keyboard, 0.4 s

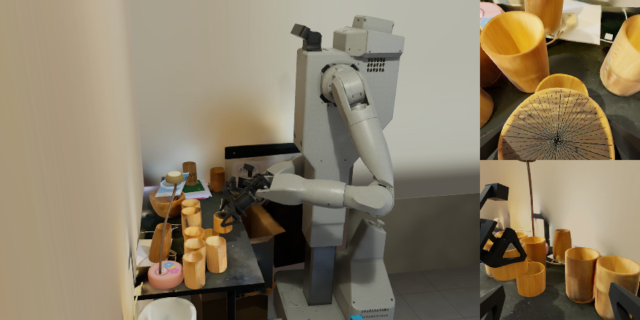R -27 778 1751, -66 -13 -74, -74 0 67, 89. L -72 815 1543, -77 62 -15, -20 -1 98, 74. Camera 935, 0 34 94, 100 0 0

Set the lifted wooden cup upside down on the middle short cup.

L> a42 f11 s5 x15
